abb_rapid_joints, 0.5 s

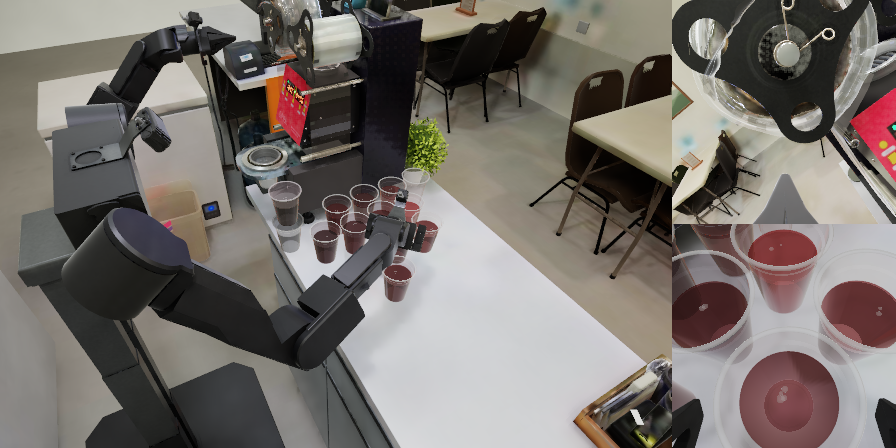R joints -39 5 22 -67 -23 23 55, 603 -37 110, 56 49 -67, 66 -75 0, 99. L joints -8 -64 51 107 49 -35 -33, 378 491 488, 99 -16 0, -13 -79 -61, 0. Camera 69 -706 882, 35 66 -66, 89 -46 0
T_ROB_R: MoveAbsJ [-38.6,5.2,22.2,-67.1,-23.1,22.6,55.2], vmax, fine, tool0;
T_ROB_R: g_MoveTo 98.8;
T_ROB_L: MoveAbsJ [-8.4,-63.8,51.4,106.5,49.0,-34.8,-33.4], vmax, fine, tool0;
T_ROB_L: g_MoveTo 0.0;

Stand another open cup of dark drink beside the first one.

T_ROB_R: MoveAbsJ [-40.3,4.2,23.2,-63.2,-21.9,23.2,52.5], vmax, fine, tool0;
T_ROB_R: g_MoveTo 100.0;
